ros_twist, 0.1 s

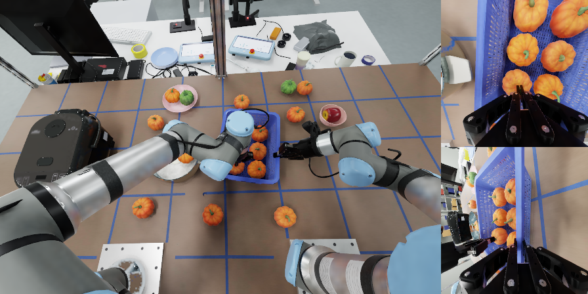R 441 -229 104, 11 66 -74, -13 -73 -67, 14. L 422 -56 88, 0 -1 -100, 1 -100 1, 5. Camera 158 -17 806, 43 3 -90, -2 -100 -5

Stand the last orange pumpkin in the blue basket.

right_twist: {linear: {x: 0.000, y: 0.000, z: 0.000}, angular: {x: 0.00, y: 0.00, z: 0.00}}
right_gripper: {position: 0.000}
left_twist: {linear: {x: 0.000, y: -0.002, z: -0.003}, angular: {x: 0.00, y: 0.00, z: 0.00}}
left_gripper: {position: 0.000}
